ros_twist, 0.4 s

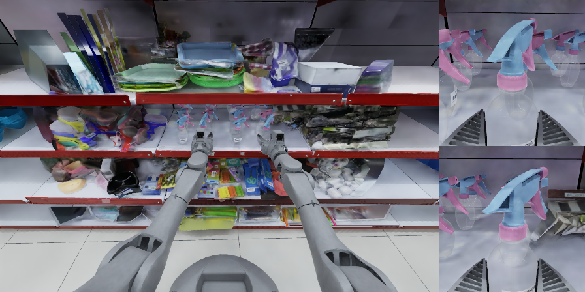R 762 -226 67, 97 2 -26, 2 -100 0, 62. L 775 110 68, 97 1 -26, 1 -100 0, 65. Camera 56 27 611, 75 0 -66, 0 -100 0

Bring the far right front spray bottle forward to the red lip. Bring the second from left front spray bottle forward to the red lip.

right_twist: {linear: {x: -0.015, y: 0.004, z: -0.001}, angular: {x: 0.00, y: 0.00, z: 0.00}}
right_gripper: {position: 0.052}
left_twist: {linear: {x: -0.027, y: -0.009, z: -0.003}, angular: {x: 0.00, y: 0.00, z: 0.00}}
left_gripper: {position: 0.056}
